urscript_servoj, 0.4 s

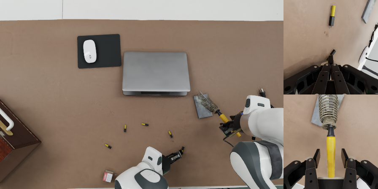R joints 2 -16 2 -146 1 131 -28, 426 -368 105, 0 0 -100, 54 -84 0, 50. L joints -68 21 -1 -119 -150 168 53, 288 -183 17, 21 -74 -63, 41 -52 75, 0. Camera 451 4 866, 12 -2 -99, -2 -100 2
servoj([0.0312, -0.2817, 0.0381, -2.5516, 0.0185, 2.2892, -0.4836]) # right
rq_move(109) # right
servoj([-1.1915, 0.3645, -0.0096, -2.0812, -2.6253, 2.9273, 0.9203]) # left
rq_move(254) # left

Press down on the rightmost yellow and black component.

servoj([0.0307, -0.2817, 0.0381, -2.5527, 0.0185, 2.2932, -0.4836]) # right
rq_move(111) # right
servoj([-1.2874, 0.3637, 0.0777, -2.0551, -2.6688, 2.9522, 0.9018]) # left
rq_move(255) # left
